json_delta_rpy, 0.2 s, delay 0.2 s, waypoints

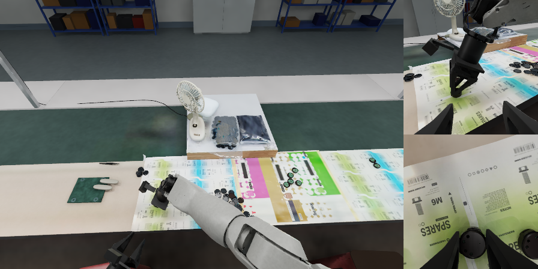R 565 265 28, 9 45 -89, 97 -26 -4, 28. L 383 292 126, 89 -45 -5, -45 -89 -2, 49. Base. Camera 158 62 900, 69 0 -72, 0 -100 0

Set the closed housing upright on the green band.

{"right": {"position": {"x": 2.4, "y": 1.6, "z": -4.9}, "rotation": {"roll": 0.1, "pitch": 0.6, "yaw": -0.5}, "grip": 0.23}, "left": {"position": {"x": -14.8, "y": 11.8, "z": -1.6}, "rotation": {"roll": -0.1, "pitch": 0.9, "yaw": 0.4}, "grip": 0.56}, "base": {"forward": -0.2, "left": -0.1, "turn_left": 0.0}}
